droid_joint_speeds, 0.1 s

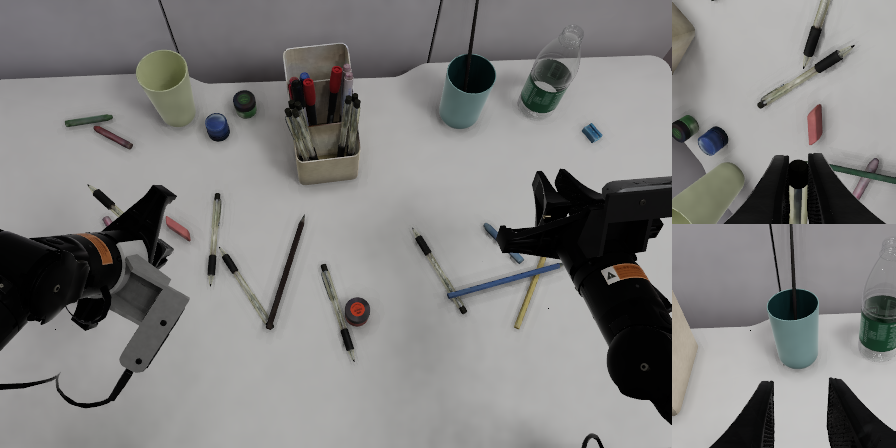R joints 20 58 -19 41 -21 -32, 311 -243 237, 93 13 -34, 10 -99 -9, 21. L joints -23 70 -43 0 39 107, 268 186 180, 41 -23 -88, -67 58 -46, 8. Camera 18 0 838, 39 -2 -92, -4 -100 0

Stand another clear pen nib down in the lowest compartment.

[-0.34, -0.20, 0.11, -0.39, 0.18, 0.36, 0.79, -0.03, 0.11, -0.19, -0.36, -0.32, -0.26, 1.00]
